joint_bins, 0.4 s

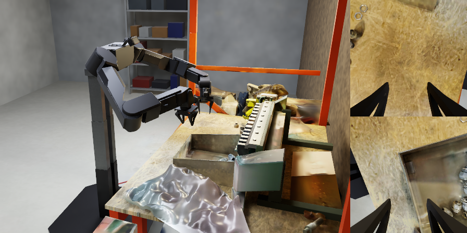R joints -52 37 59 -98 -64 18 87, 536 -135 186, 8 20 -98, 93 -36 0, 52. L joints 59 -43 -73 79 60 -44 -50, 578 170 142, 9 -46 -88, -98 -20 0, 57. Torso joints 37. Base. Camera 837 -1691 797, -22 91 -34, 97 23 0

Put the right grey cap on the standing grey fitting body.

128 128 128 128 128 128 128 133 128 128 128 128 128 128 128 149 128 143 123 130
